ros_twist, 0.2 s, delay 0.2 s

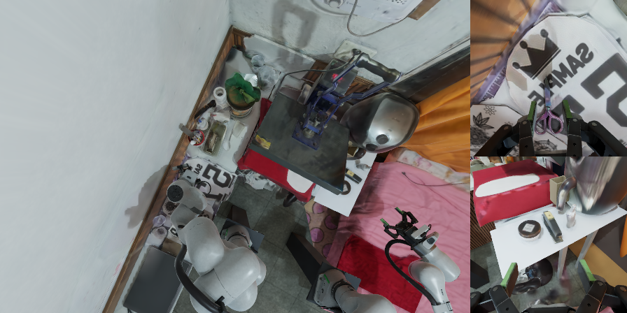R 477 -329 139, 43 78 -46, 87 -49 -1, 91. L 186 669 48, 4 2 -100, 67 -74 1, 43. Camera 377 489 1319, 3 2 -100, 41 -91 0

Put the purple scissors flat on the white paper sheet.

right_twist: {linear: {x: 0.000, y: 0.000, z: 0.000}, angular: {x: 0.00, y: 0.00, z: 0.00}}
right_gripper: {position: 0.091}
left_twist: {linear: {x: -0.006, y: 0.001, z: -0.024}, angular: {x: 0.02, y: 0.02, z: 0.07}}
left_gripper: {position: 0.042}
